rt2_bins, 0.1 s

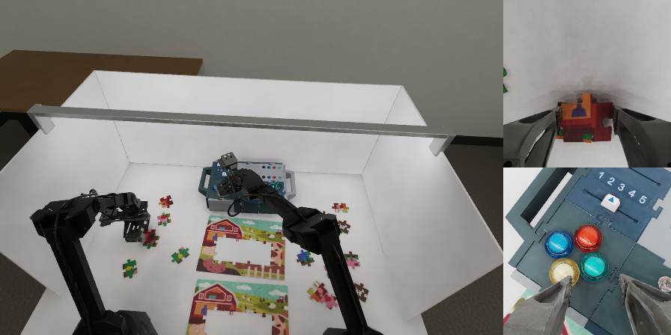R 536 73 115, 44 32 -84, 57 -82 -2, 43. L 359 382 27, -3 0 -100, 100 9 -3, 49. Camera -102 -35 935, 68 3 -74, 7 -100 2

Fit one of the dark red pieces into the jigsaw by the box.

0 128 107 128 126 136 122 13 129 107 130 128 128 102 115
